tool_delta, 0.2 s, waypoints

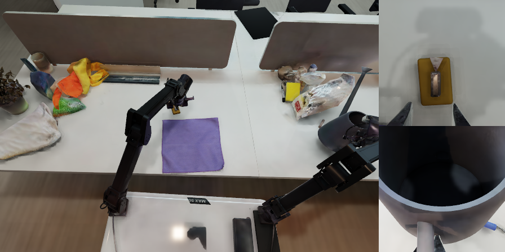R 712 738 409, 15 78 61, 97 2 -26, 4. L -49 859 667, -10 92 38, 98 2 22, 34. Camera 926, 2 85 53, 100 -2 0

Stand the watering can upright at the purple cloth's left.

R517497485501505498496 L500499490501501499502
